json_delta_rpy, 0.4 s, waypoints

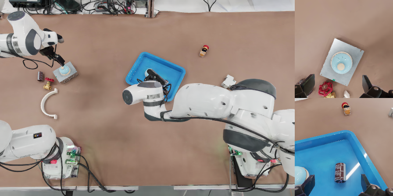R 378 -49 80, 51 -50 -71, -70 -71 0, 84. L 490 570 147, -1 0 -100, -49 -87 1, 84. Camera -70 35 1045, 35 0 -94, 0 -100 0

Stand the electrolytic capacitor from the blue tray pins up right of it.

{"right": {"position": {"x": 2.2, "y": -3.9, "z": -3.0}, "rotation": {"roll": 0.0, "pitch": 0.4, "yaw": 0.0}, "grip": 0.68}, "left": {"position": {"x": 0.6, "y": 0.1, "z": 0.4}, "rotation": {"roll": 0.0, "pitch": -0.1, "yaw": 0.0}}}
